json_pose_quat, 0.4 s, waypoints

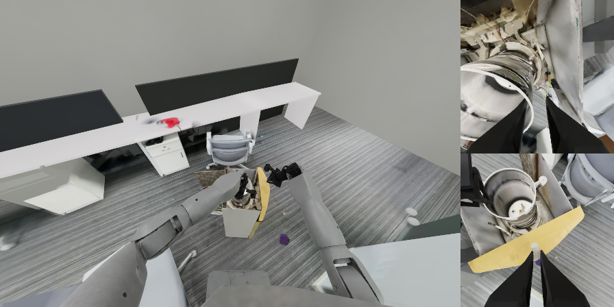R 603 -187 951, 25 43 -87, 86 -51 0, 12. L 534 7 878, -4 1 -100, -93 36 4, 33. Base. Camera 159 59 1684, 69 0 -73, 0 -100 0
{"right": {"position": [0.603, -0.187, 0.951], "rotation": [0.126, -0.838, -0.480, -0.224], "gripper": 0.012}, "left": {"position": [0.534, 0.007, 0.878], "rotation": [0.015, 0.565, -0.825, -0.015], "gripper": 0.033}, "base": [0.000, 0.000, 0.000]}

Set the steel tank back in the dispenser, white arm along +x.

{"right": {"position": [0.603, -0.186, 0.950], "rotation": [0.123, -0.840, -0.479, -0.221], "gripper": 0.007}, "left": {"position": [0.529, 0.051, 0.940], "rotation": [0.004, 0.572, -0.820, -0.006], "gripper": 0.034}, "base": [0.000, 0.000, -0.001]}
